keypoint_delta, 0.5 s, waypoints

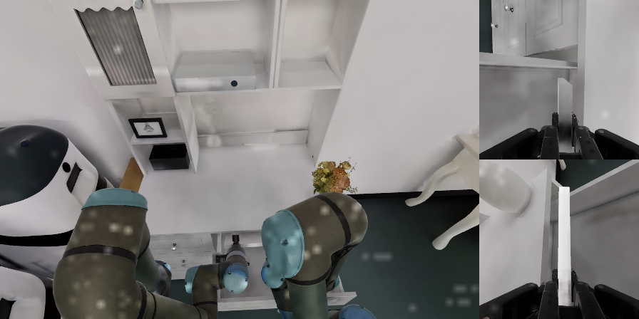R 183 962 414, 32 70 63, 3 66 -75, 16. L -37 962 404, -3 75 66, -3 -66 75, 16. Camera 988, -2 72 69, 100 2 0

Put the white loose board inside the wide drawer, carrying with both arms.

R500564515499493504498474531 L500564514501490505500472533
